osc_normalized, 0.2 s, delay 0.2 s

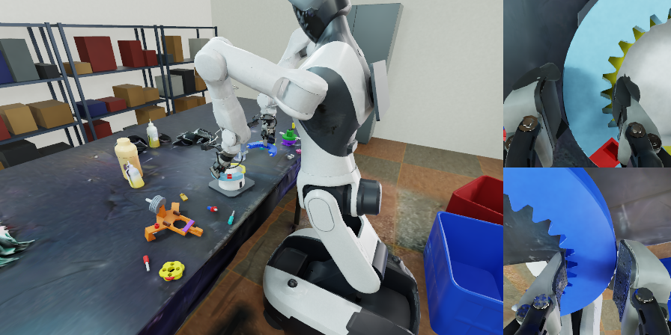R 324 -157 140, 0 0 -100, -17 -99 0, 37. L 396 190 103, 49 -6 -87, -16 -99 -2, 38. Camera -279 985 684, 46 -75 -47, -85 -53 0

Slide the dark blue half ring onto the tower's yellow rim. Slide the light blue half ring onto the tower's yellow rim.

[0.000, 0.000, 0.000, 0.000, 0.000, 0.000, 1.00, -0.006, -0.031, 0.003, -0.002, 0.000, -0.001, 1.00]
